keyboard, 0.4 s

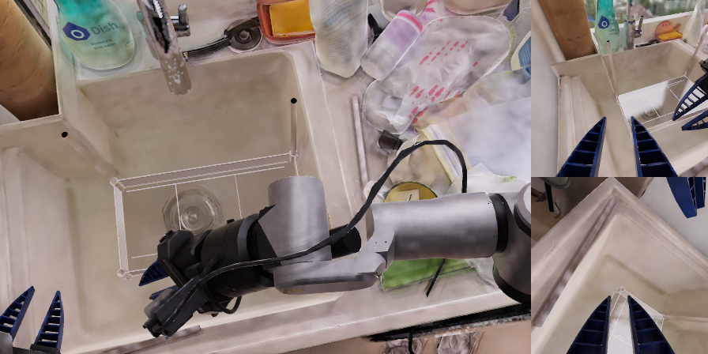R -159 864 79, -71 69 -14, -56 -42 72, 20. L -286 790 54, 15 42 89, 99 -1 -16, 30. Camera 910, 0 96 27, 100 0 0

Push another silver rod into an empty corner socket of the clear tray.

R> d15 r3 s33 k14 e9 j1 x1
